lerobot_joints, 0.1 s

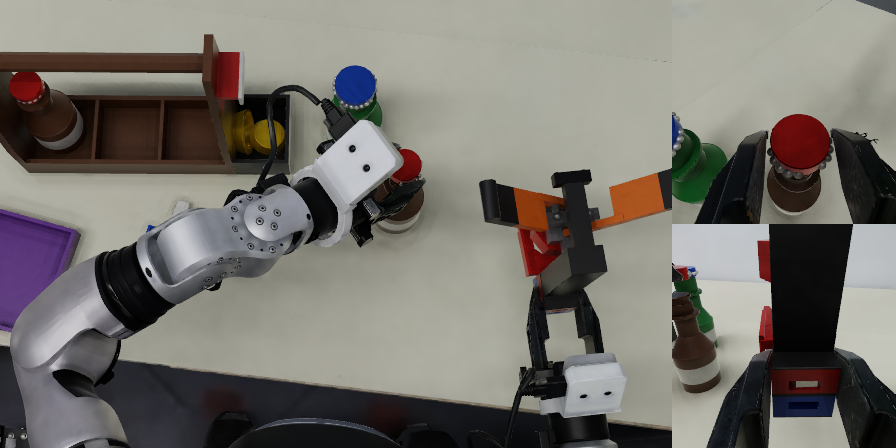R joints 21 -57 24 -27 34 -29 -21, 254 -180 124, 98 21 0, 21 -98 0, 30. L joints -64 40 -39 -12 -71 49 11, 349 -29 150, 57 -66 -49, -76 -65 1, 35. Camera 80 3 967, 25 3 -97, 11 -99 0
{"right_j1.pos": 21.3, "right_j2.pos": -56.6, "right_j3.pos": 24.3, "right_j4.pos": -26.6, "right_j5.pos": 34.3, "right_j6.pos": -28.9, "right_j7.pos": -21.4, "right_grip.pos": 36, "left_j1.pos": -63.5, "left_j2.pos": 39.9, "left_j3.pos": -39.4, "left_j4.pos": -11.6, "left_j5.pos": -71.0, "left_j6.pos": 49.2, "left_j7.pos": 10.6, "left_grip.pos": 42}

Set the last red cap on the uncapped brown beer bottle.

{"right_j1.pos": 21.3, "right_j2.pos": -56.6, "right_j3.pos": 24.3, "right_j4.pos": -26.6, "right_j5.pos": 34.3, "right_j6.pos": -28.9, "right_j7.pos": -21.4, "right_grip.pos": 0, "left_j1.pos": -63.1, "left_j2.pos": 39.8, "left_j3.pos": -39.5, "left_j4.pos": -11.9, "left_j5.pos": -70.8, "left_j6.pos": 49.1, "left_j7.pos": 11.0, "left_grip.pos": 37}
